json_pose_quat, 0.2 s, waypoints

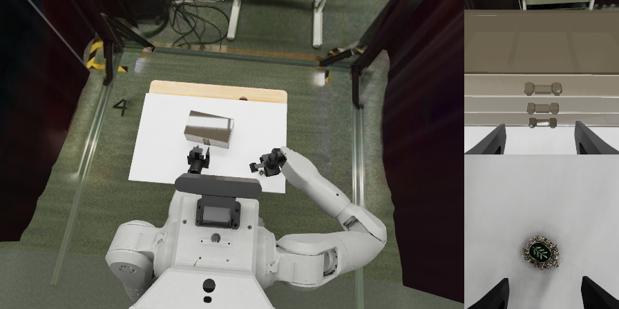R 373 -183 46, -8 20 -98, 94 33 -1, 55. L 449 131 88, 92 -14 -35, -16 -99 0, 51. Camera 51 -36 1292, 30 2 -95, 7 -100 0
{"right": {"position": [0.373, -0.183, 0.046], "rotation": [0.089, -0.576, -0.811, -0.058], "gripper": 0.055}, "left": {"position": [0.449, 0.131, 0.088], "rotation": [0.043, 0.820, -0.065, 0.567], "gripper": 0.051}}

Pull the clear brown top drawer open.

{"right": {"gripper": 0.056}, "left": {"position": [0.456, 0.129, 0.089], "rotation": [0.044, 0.821, -0.064, 0.565]}}
